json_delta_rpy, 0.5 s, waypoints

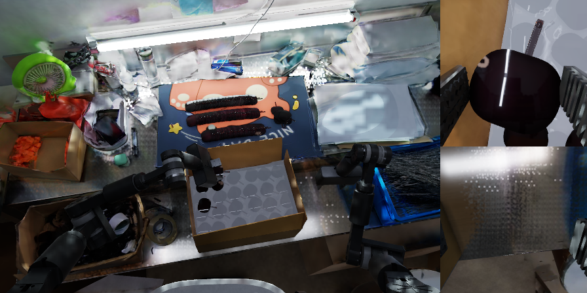R 476 -436 173, 0 0 -100, -1 -100 0, 80. L 523 2 244, 20 -46 -86, -96 -26 -8, 58. Camera 53 -19 1314, 47 0 -88, -2 -100 -2

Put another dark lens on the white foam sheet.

{"right": {"rotation": {"roll": 0.0, "pitch": 0.1, "yaw": 0.0}}, "left": {"position": {"x": -92.1, "y": -8.3, "z": -77.1}, "rotation": {"roll": 4.5, "pitch": 5.8, "yaw": 5.8}, "grip": 0.59}}
